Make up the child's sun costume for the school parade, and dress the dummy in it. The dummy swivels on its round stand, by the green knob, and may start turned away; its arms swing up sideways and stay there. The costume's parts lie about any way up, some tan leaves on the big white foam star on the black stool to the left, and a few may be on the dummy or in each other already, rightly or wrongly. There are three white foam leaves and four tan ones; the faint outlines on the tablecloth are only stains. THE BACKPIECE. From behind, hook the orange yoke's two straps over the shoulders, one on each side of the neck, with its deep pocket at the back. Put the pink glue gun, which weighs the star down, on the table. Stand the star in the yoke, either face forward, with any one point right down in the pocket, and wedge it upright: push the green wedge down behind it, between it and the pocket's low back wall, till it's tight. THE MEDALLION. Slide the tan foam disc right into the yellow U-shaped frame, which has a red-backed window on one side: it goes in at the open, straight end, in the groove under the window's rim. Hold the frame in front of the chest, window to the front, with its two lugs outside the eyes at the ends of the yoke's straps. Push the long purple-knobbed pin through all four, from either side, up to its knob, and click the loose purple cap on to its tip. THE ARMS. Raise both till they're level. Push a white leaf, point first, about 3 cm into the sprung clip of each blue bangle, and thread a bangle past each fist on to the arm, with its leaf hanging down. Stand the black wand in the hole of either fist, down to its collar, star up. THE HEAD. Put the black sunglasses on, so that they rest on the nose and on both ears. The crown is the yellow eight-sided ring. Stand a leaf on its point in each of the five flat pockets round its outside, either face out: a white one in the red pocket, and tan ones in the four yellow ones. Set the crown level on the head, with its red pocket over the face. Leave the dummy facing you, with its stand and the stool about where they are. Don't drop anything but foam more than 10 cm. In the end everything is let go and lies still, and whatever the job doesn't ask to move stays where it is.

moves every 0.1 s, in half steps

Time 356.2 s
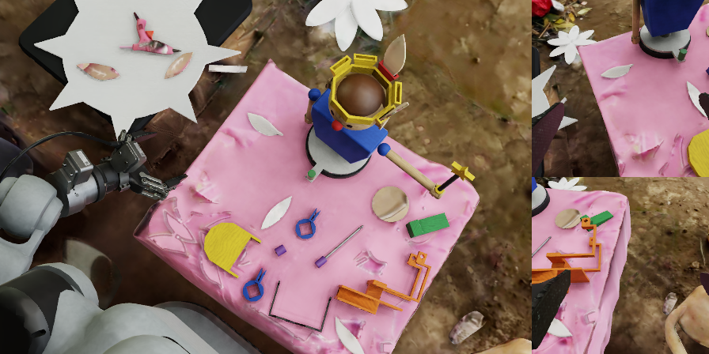C575 R594758228529561574592502462100e498714120 L465757331563561548560501420100e380708211

L524486512500502496460
L548470522501504488460
L562460528503506485460e485524558
L540476520502504490460e478504545
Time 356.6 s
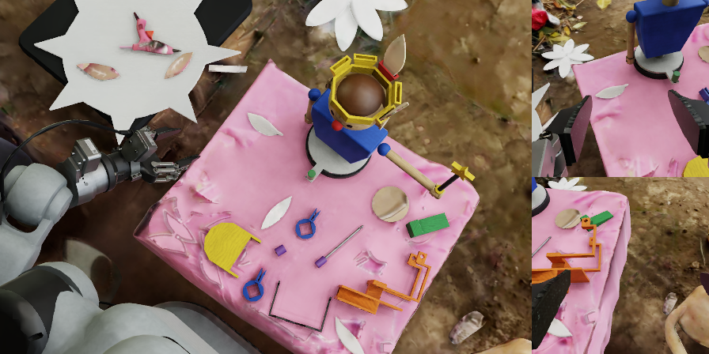C575 R594758228529561574592502462100e498714120 L473751335568556547559497419055e379712219

L539480518499504494473
L550472523498502492484
L562460528499504489495
L543472518498504492500e478498561
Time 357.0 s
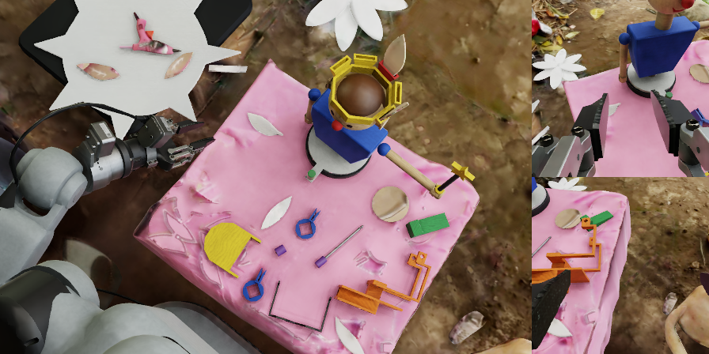C575 R594758228529561574592502462100e498714120 L482746339572553545557492418034e378717229

L542474521497502495500e470488572
L547478521493502499500
L560464525494504497500
L542470521e482488577
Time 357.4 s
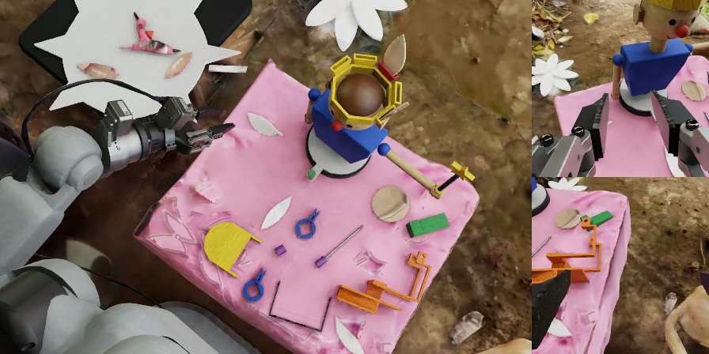C575 R594758228529561574592502462100e498714120 L492740343574552542556487418034e374717246

L540478520496502500500e465456597
L550476522490500503500
L559468526491502505500
L538478516495502503500e485444600
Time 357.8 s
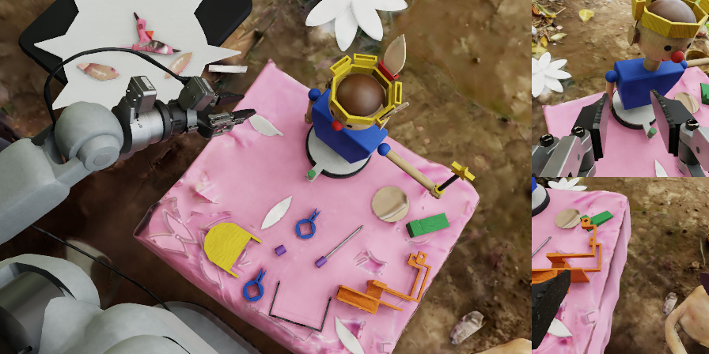C575 R594758228529561574592502462100e498714120 L501734348574555539556482419034e370708269

L537480519495502507500e495442602
L548478522489500510500
L559462530492500511500
L539474523497500506500e512418597
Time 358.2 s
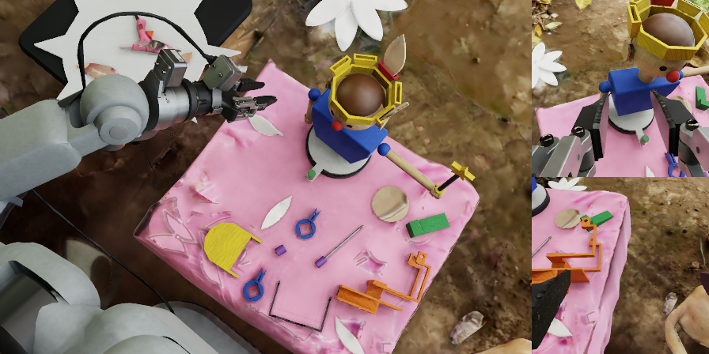C575 R594758228529561574592502462100e498714120 L511729352571561535557479421034e373696291

L537474524498500510500e517364606
L544478524490498516500
L545466535494498519500
L546470523495500512500e562498571
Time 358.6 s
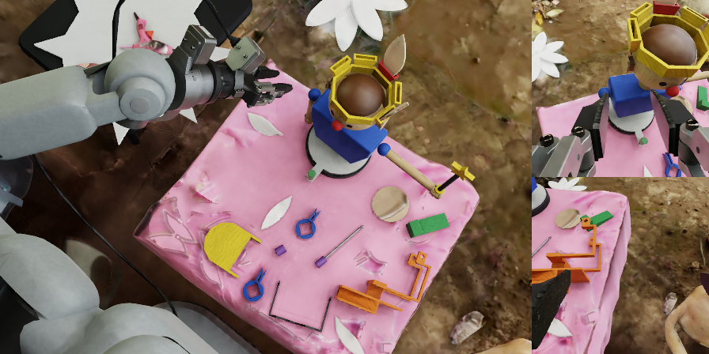C575 R594758228529561574592502462100e498714120 L517725355565569532560480423034e379683308

L549464524495500512500e561468574
L542470523495498512500
L534474523498498513500e553448558
L529476521498498510500e544450545
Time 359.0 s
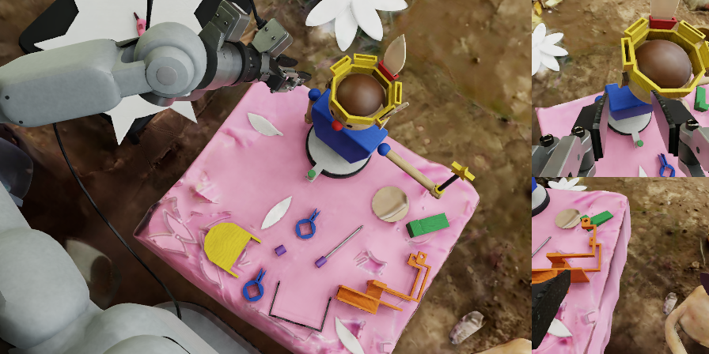C575 R594758228529561574592502462100e498714120 L525721358559575530562481424034e389677319

L520482517499498507500
L514488513498498505500
L511492508
L510492511500500504500
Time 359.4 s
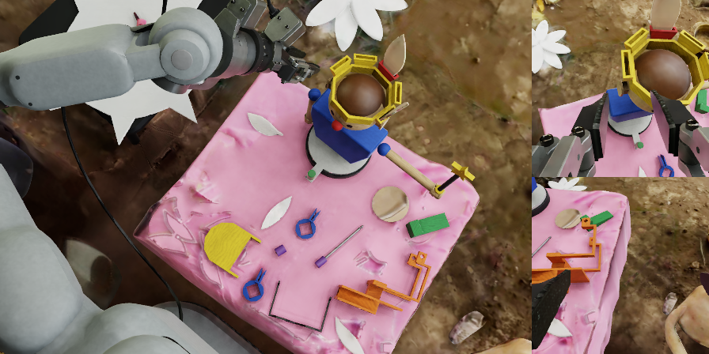C575 R594758228529561574592502462100e498714120 L527718360557577530563482425034e394672324

L511496508e519474515
L511494508498500505500
L510494506
L505494506
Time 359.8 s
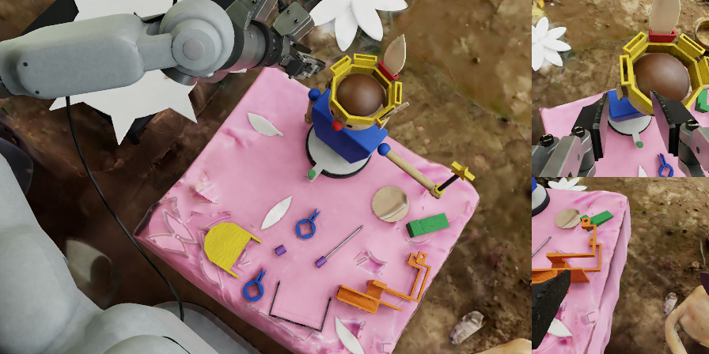C575 R594758228529561574592502462100e498714120 L529717361555579529563483425034e397668326

hold
hold
hold
L511518508
L522534516499498503500
